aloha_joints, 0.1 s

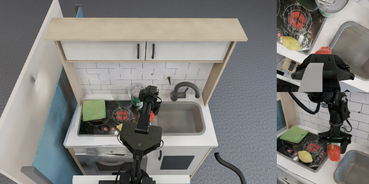R joints -12 3 25 0 63 -39, 272 -67 92, 0 2 -100, 42 -91 -2, 42. Camera -200 8 857, 61 -4 -79, -5 -100 1
[-0.210, 0.047, 0.433, 0.000, 1.102, -0.682, 0.82]

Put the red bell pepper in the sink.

[-0.319, 0.082, 0.372, -0.007, 1.120, -0.755, 0.67]
